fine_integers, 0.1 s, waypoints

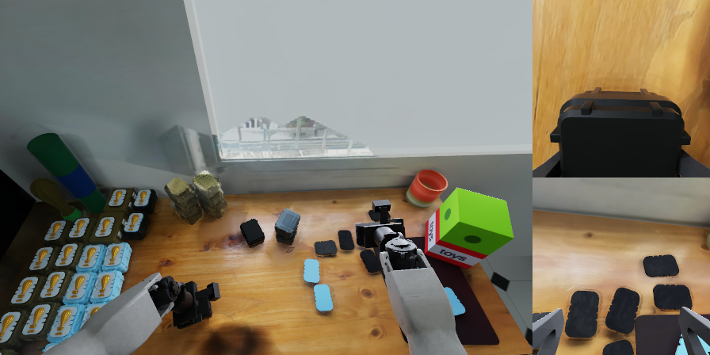R 588 -275 169, 79 -7 -61, 2 -99 14, 89. L 378 278 30, 6 -20 -98, -96 -28 0, 63. Base. Camera 161 59 901, 65 0 -76, 0 -100 -1
58825,-27503,16900,27162,1258,13176,8919,37825,27802,3044,24003,-18029,2535,6263,0,0,0

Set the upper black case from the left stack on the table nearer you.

58832,-27508,16909,27157,1257,13182,8919,37762,27861,2852,24083,-17971,2561,2234,0,0,5
